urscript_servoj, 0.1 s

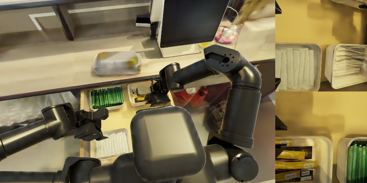R joints 63 -157 -33 -111 -81 17 9, 411 -66 -114, 11 34 -93, 99 0 11, 23. L joints 30 111 4 -139 54 22 -33, 262 195 -75, -7 -52 -85, -100 0 8, 105. Camera 5 69 745, 49 -9 -87, -17 -98 0
servoj([1.0988, -2.7417, -0.5795, -1.9452, -1.4181, 0.2898, 0.1652]) # right
rq_move(198) # right
servoj([0.5268, 1.9326, 0.0628, -2.4320, 0.9508, 0.3923, -0.5703]) # left
rq_move(0) # left

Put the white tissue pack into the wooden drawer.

servoj([1.0628, -2.7331, -0.5859, -1.9653, -1.4303, 0.3002, 0.1792]) # right
rq_move(196) # right
